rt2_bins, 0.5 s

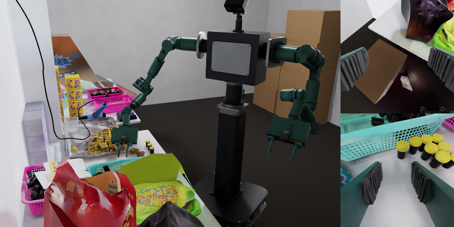R 582 -381 76, 63 44 -63, 58 -81 1, 40. L 550 478 322, 73 1 -68, 1 -100 0, 80. Base. Camera 1695 792 909, -75 -56 -34, -60 80 0

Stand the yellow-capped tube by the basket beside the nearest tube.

0 153 132 120 137 122 117 130 128 128 128 128 128 128 0 128 128 128
